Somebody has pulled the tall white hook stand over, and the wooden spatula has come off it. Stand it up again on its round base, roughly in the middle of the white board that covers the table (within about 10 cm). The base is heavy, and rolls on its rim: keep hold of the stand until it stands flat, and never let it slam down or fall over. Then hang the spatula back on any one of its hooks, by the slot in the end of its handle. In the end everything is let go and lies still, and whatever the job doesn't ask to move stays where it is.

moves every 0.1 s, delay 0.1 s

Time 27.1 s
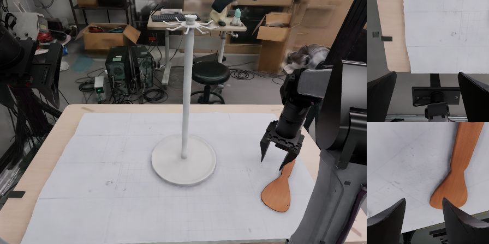C540 R571627354499600498582499443050 L426567340500589545600498504086

R534497511502499499505
R533494514504498499506
R531494513503497499500
R524496511502496499505
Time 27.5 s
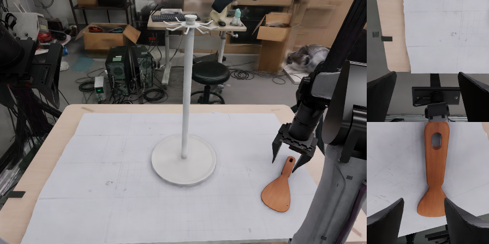C540 R581629355499600497580499440056 L426567340500589545600498504086

R518498510502496499500
R511499508502496499500
R506500508503497499500
R504503508503498499500
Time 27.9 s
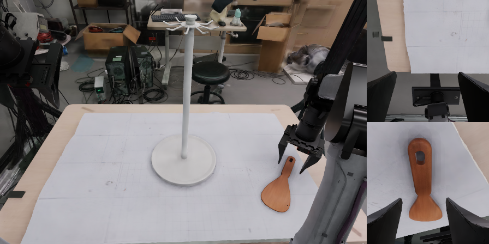C540 R586631356499600496581499441060 L426567340500589545600498504086

R503508507503498499500
R501514503
R500518499
R499516498
